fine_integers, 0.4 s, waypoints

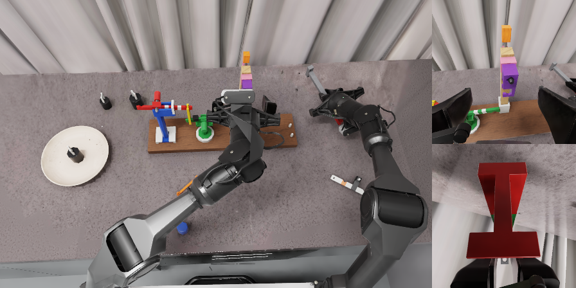R 547 -338 81, 78 15 -60, -34 92 -21, 14. L 415 -66 248, 89 -8 -45, -9 -100 1, 89. Camera 2 9 852, 45 -1 -89, -3 -100 0
54700,-33846,8065,-5031,21580,-419,1374,41483,-6620,24806,26297,-1076,16125,8939

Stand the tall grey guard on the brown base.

52788,-31885,11547,-9827,20247,-2969,0,40050,-8437,22004,25604,-3170,11065,8978
